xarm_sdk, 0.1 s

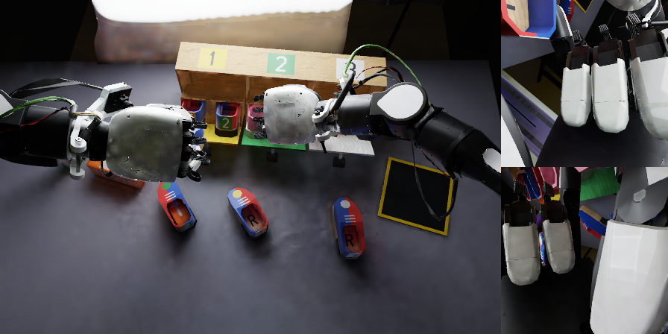R 543 -22 94, 5 1 -100, -8 -100 -1, 44, tips 39 106 69, 43 37 75, 22 73 5, 37 71 -9, 48 71 -25. L 436 166 195, -8 -12 -99, -15 -98 13, 37, tips 44 -103 71, 44 -39 74, 22 -72 11, 34 -72 -3, 47 -70 -18. Camera 173 51 726, 40 1 -92, 2 -100 0
right.set_servo_cartesian([543.1, -22.2, 93.9, -179.4, -2.5, -4.8])
right.set_gripper_position(404)
right.move_thumb(39.1, 106.1, 69.1)
right.move_index(42.8, 37.4, 74.6)
right.move_middle(22.1, 73.4, 4.7)
right.move_ring(36.9, 71.4, -8.9)
right.move_little(48.3, 70.6, -25.5)
left.set_servo_cartesian([435.8, 166.0, 195.3, 172.3, 3.7, -9.2])
left.set_gripper_position(341)
left.move_thumb(44.4, -102.8, 71.1)
left.move_index(44.0, -39.3, 73.9)
left.move_middle(21.9, -72.2, 10.8)
left.move_ring(34.3, -71.6, -3.3)
left.move_little(47.0, -70.1, -18.3)

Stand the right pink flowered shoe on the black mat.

right.set_servo_cartesian([548.3, -23.1, 87.8, -179.5, -2.4, -4.8])
right.set_gripper_position(458)
right.move_thumb(39.1, 105.6, 69.1)
right.move_index(42.8, 37.7, 74.5)
right.move_ring(36.8, 71.4, -9.0)
left.set_servo_cartesian([435.7, 165.9, 195.3, 172.3, 3.7, -9.3])
left.set_gripper_position(180)
left.move_thumb(44.4, -103.0, 71.1)
left.move_index(44.0, -39.2, 74.0)
